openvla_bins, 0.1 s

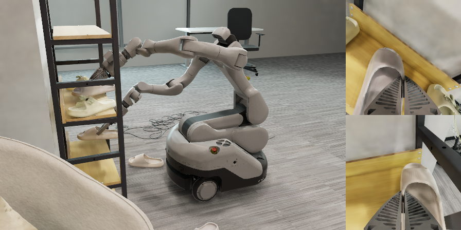R -477 115 1959, -68 73 3, -21 -24 95, 3. L -460 -179 1696, -76 64 -9, -61 -67 42, 3. Base. Head 0 43. Camera 1174, 0 -94 -34

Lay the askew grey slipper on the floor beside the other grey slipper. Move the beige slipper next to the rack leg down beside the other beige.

128 128 129 128 128 127 0 128 128 128 128 128 128 0 128 128 128 128 128
